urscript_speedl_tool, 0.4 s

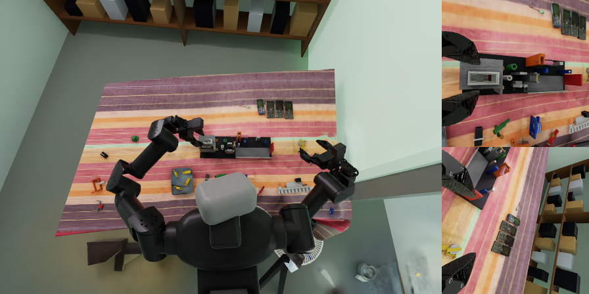R 422 1036 336, -36 56 75, 91 1 42, 92. L -117 1104 386, 50 87 -1, -2 0 -100, 46. Camera 1286, -1 96 30, 100 2 0

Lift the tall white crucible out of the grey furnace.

speedl(in_tool([0.000, 0.000, 0.000, 0.00, 0.00, 0.00]), a=5) # right
rq_move(0) # right
speedl(in_tool([0.001, -0.001, 0.026, 0.00, 0.00, 0.00]), a=5) # left
rq_move(129) # left
